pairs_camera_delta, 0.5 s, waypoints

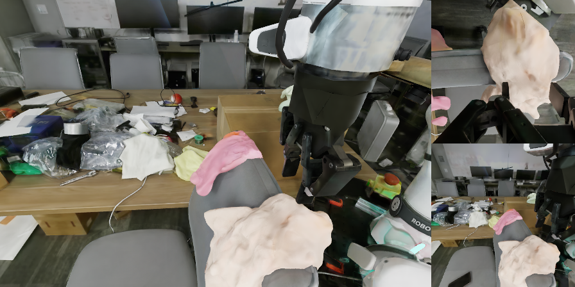R 118 58 305, -1 82 57, 11 57 -82, 50. Camera 665, 3 -82 -58

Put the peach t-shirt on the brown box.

position x=-1 y=+23 z=+16 rotation rx=+0.3 ry=-0.5 rz=+1.1
